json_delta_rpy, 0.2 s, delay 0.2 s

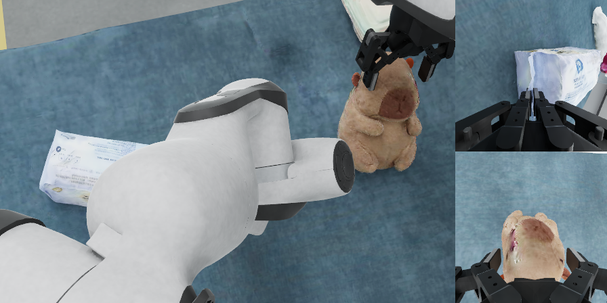R 449 -329 218, -35 11 -93, 2 99 12, 85. L 414 28 73, 32 64 -70, 31 63 71, 3. Camera 113 26 1003, 34 -8 -94, -24 -97 0

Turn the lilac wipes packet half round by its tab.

{"right": {"position": {"x": -0.5, "y": 0.7, "z": -1.8}, "grip": 0.95}, "left": {"grip": 0.00}}
